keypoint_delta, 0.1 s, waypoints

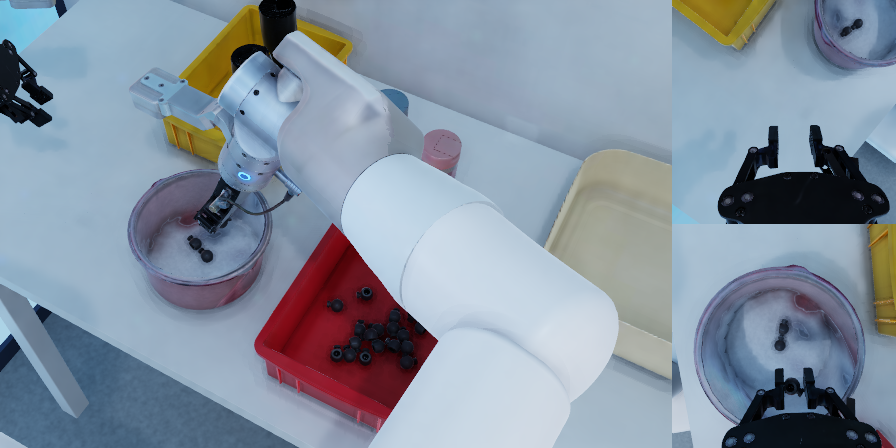R -133 754 557, -32 92 23, 56 -1 83, 18. L -337 670 652, 46 88 8, 16 0 -99, 27. Camera 853, 0 81 59, 100 0 0

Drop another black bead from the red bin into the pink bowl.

R461546509503496517483497488 L500499499501501496500501505
